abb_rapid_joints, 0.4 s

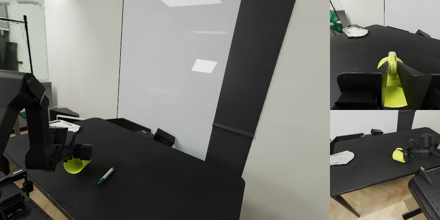R joints 33 126 37 67 0 0, 389 254 133, 78 51 -37, 55 -83 1, 12. Camera -19 -372 553, 86 43 -27, 48 -87 13
MoveAbsJ [33.0,125.8,37.2,67.2,-0.2,-0.5], vmax, fine, tool0;
g_MoveTo 12.4;

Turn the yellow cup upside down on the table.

MoveAbsJ [33.2,133.8,36.5,82.4,-0.1,-0.6], vmax, fine, tool0;
g_MoveTo 0.0;
